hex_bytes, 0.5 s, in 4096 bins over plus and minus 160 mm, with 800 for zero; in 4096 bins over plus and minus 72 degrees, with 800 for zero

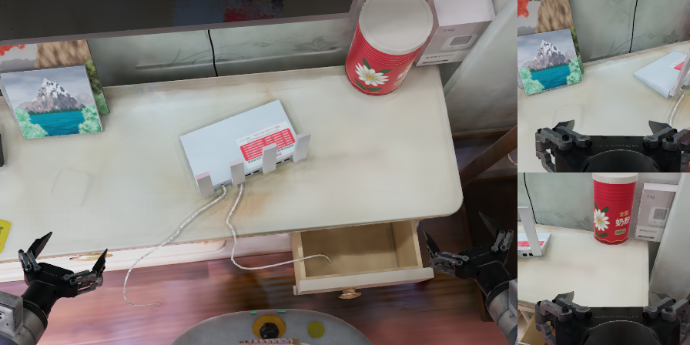R 343 1064 197, -24 58 78, 95 -3 31, 104. L -318 1068 164, 23 61 76, 96 0 -29, 104. Camera 1558, 0 97 26, 100 0 0

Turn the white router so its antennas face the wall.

800800800800800800000AA6A0C87660A7209DE000
